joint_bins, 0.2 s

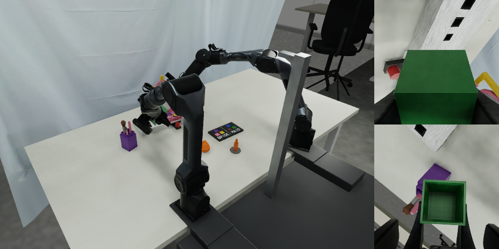R joints 5 122 -106 40 53 71, 396 103 188, 15 69 -71, -79 -35 -51, 69. L joints -6 93 -49 -73 27 -43, 393 179 136, 61 -44 -66, 79 35 50, 48. Camera -481 634 722, 69 -48 -54, -58 -82 0

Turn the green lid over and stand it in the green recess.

130 133 125 129 126 127 180 128 128 128 129 128 126 92
